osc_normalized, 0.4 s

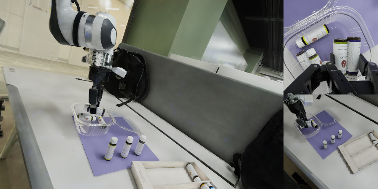R 442 129 93, 6 -18 -98, -68 -72 9, 43. Camera 127 -320 345, 76 61 -24, 65 -68 34

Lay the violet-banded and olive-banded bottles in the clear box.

[0.000, 0.007, -0.151, 0.011, -0.030, 0.007, 0.92]
